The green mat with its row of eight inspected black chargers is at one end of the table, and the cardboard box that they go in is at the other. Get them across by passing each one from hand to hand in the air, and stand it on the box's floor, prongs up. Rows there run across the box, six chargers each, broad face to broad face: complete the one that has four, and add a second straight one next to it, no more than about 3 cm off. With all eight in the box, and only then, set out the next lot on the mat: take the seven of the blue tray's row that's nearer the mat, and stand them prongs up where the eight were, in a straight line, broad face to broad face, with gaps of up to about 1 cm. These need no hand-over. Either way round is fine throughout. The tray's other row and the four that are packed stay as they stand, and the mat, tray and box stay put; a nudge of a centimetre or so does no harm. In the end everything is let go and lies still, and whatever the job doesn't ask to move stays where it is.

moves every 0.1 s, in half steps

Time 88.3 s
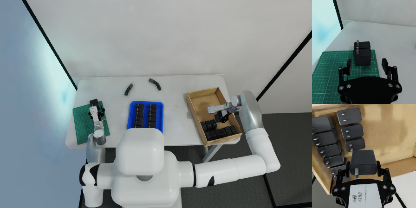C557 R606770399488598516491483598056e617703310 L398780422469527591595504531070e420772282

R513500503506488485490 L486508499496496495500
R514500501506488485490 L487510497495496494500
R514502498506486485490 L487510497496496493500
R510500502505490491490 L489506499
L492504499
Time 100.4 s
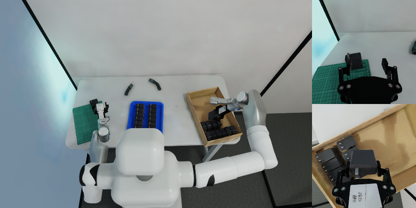C557 R598769402463592514518493598056e616703314 L403776429471517594595513527069e418772287

R568506500508484478490 L457514505495494488500
R543502501505490488490 L476512502498496494500
R538502499504490486490 L480508501496496495500
R541502499505486481490 L482510500495496494500
R530500501504492486490 L484504500498498494500
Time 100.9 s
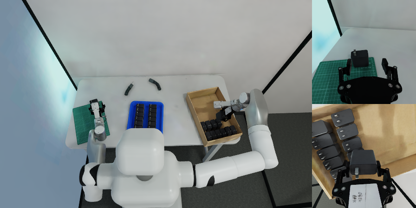C557 R609770401476596514504487599056e616702314 L397779429469523593595508529070e419773289

R521500500506490485490 L487508500498498494500
R524502501508484478490 L484510500496496493500
R521500500506482479490 L484510500495496491500
R518498500506484482490 L484508500496496493500
R516498500506488485490e502486490 L487506500498498494500
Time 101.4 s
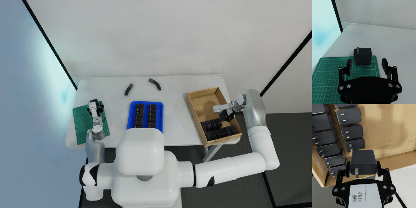C557 R614771401490598516488483598056e616701312 L394781429469527591595503532070e419773290

R516500500505490488490e502486490 L489508499498498494500
R518498500506490485490 L489508499496496495500
R518498500506490485490 L490510498495496494500
R510498499502492490490 L492506499
R506498501 L493502498
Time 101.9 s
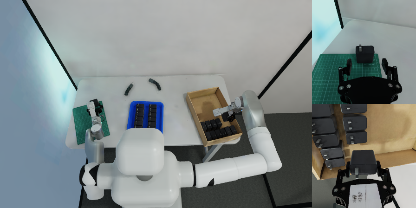C557 R618771401499598519478481596056e617700311 L393782429468531590594500533070e420773291

L496502498
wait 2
R503516500493500498490 L494522508
R504536502483500496490 L493542516
R502558499479500494490 L490554529
R497568497481500495490 L491554539
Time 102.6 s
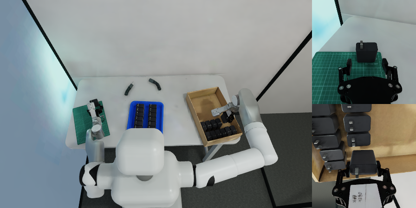C557 R618779402502600509478492597056e615700318 L391790433468531589594500534070e420773294

R498568494482500497490 L488542544
R496564495486500499490 L486530546
R497550497493500498490 L486520540
R500536497 L490518535
R502518499499500498514e496490511 L497510521500500500473
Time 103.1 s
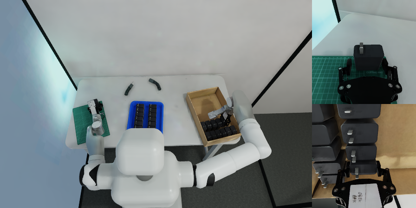C557 R618790402504600502477499597056e612703325 L387797442468531589594500534070e419773303

R500508500500500500507e495484509 L499502508500500500473
R503498503 L501498504500500500481
L501498502500500500487
R501480502 L502484499505504509487
R500458503504500502500 L505470496508506516487
